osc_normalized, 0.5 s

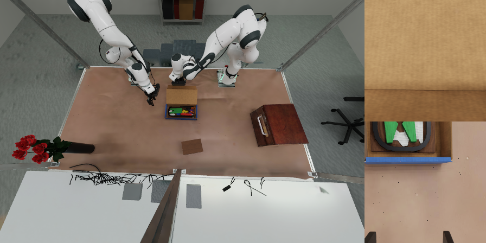R 379 -253 171, 25 9 -96, 97 -6 24, 70. L 170 -12 133, -1 4 -100, -1 -100 -4, 0. Camera 854 35 1063, -31 -2 -95, -2 100 -1

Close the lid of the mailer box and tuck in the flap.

[-0.005, -0.006, 0.007, 0.000, 0.000, 0.000, -0.58, 0.265, -0.012, 0.187, -0.004, -0.001, -0.001, 1.00]
